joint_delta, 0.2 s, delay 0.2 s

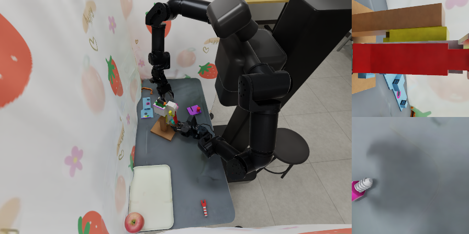R joints -94 -29 160 -91 146 16 -24, 298 -182 59, -29 34 -89, -81 -58 5, 52. L joints 3 37 -69 -90 20 -23 28, 283 28 56, 81 -53 -26, -55 -83 -1, 25. Camera 323 575 956, -5 -56 -83, -100 10 0

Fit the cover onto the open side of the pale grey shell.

R482467485457371407525499 L500500500500500500500499
